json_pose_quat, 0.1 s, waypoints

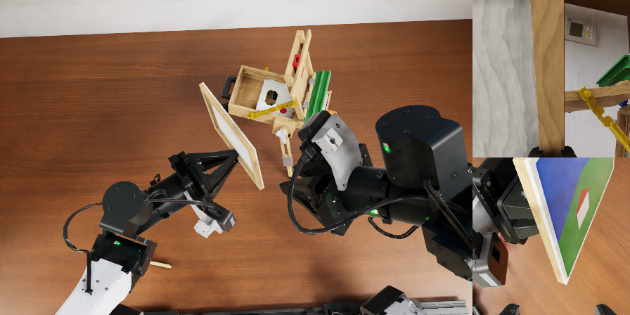R 191 -57 387, 37 67 -64, 74 -63 -23, 34. L 267 29 285, 49 -87 7, -16 -17 -97, 9. Camera 27 32 896, 37 -2 -93, -5 -100 0
{"right": {"position": [0.191, -0.057, 0.387], "rotation": [0.267, -0.841, -0.338, -0.328], "gripper": 0.034}, "left": {"position": [0.267, 0.029, 0.285], "rotation": [0.107, -0.247, 0.637, -0.723], "gripper": 0.009}}

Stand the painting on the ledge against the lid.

{"right": {"position": [0.191, -0.056, 0.387], "rotation": [0.268, -0.838, -0.344, -0.329]}, "left": {"position": [0.268, 0.037, 0.279], "rotation": [0.116, -0.265, 0.631, -0.720], "gripper": 0.000}}
